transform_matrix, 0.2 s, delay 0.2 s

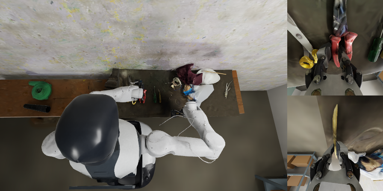R 211 -523 26, -1 0 -100, 100 2 -1, 6. L 391 -146 18, 21 -11 -97, -13 -99 8, 21. Camera 75 -176 1242, 24 0 -97, -1 -100 0
right matrix: -0.016 1.000 -0.009 0.211 1.000 0.016 0.002 -0.523 0.002 -0.009 -1.000 0.026; gripper: 0.006
left matrix: 0.968 -0.134 0.213 0.391 -0.112 -0.988 -0.110 -0.146 0.225 0.082 -0.971 0.018; gripper: 0.021

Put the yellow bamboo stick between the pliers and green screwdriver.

right matrix: -0.013 1.000 -0.001 0.214 1.000 0.013 0.001 -0.522 0.001 -0.001 -1.000 0.038; gripper: 0.000
left matrix: 0.968 -0.133 0.213 0.391 -0.112 -0.988 -0.109 -0.146 0.225 0.082 -0.971 0.018; gripper: 0.000
